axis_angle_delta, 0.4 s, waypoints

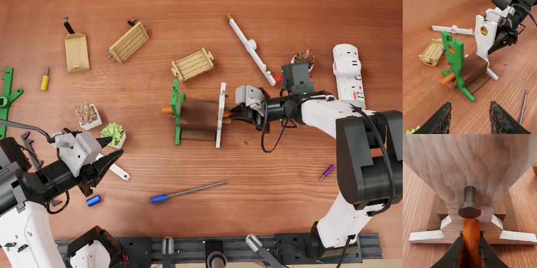R 333 -63 60, 9 86 -50, 99 -10 0, 12. L 204 198 236, 57 -72 -40, -79 -62 -1, 29. Camera 27 19 880, 30 0 -95, -3 -100 -1

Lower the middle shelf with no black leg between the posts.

right position: 0.0 0.0 0.0; gripper: 2.9
left position: 0.0 0.0 0.0; rotation: 0.56 -0.83 -0.09 0.1; gripper: 8.8
